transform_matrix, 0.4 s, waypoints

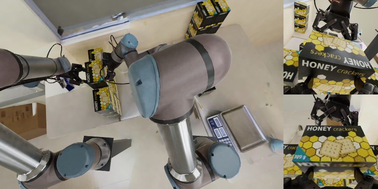R 467 263 408, -13 62 -77, 98 21 0, 88. L 442 365 404, -1 -82 -57, -94 -19 28, 88. Camera 83 1 1175, 29 4 -96, -1 -100 -4
right matrix: -0.160 0.978 -0.131 0.467 0.756 0.207 0.621 0.263 0.635 0.000 -0.773 0.408; gripper: 0.088
left matrix: 0.337 -0.941 -0.007 0.442 -0.540 -0.187 -0.821 0.365 0.771 0.281 -0.571 0.404; gripper: 0.088

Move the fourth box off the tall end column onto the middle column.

right matrix: -0.160 0.978 -0.137 0.465 0.752 0.211 0.625 0.270 0.640 -0.004 -0.768 0.374
left matrix: 0.339 -0.941 -0.008 0.443 -0.534 -0.185 -0.825 0.360 0.775 0.284 -0.565 0.372
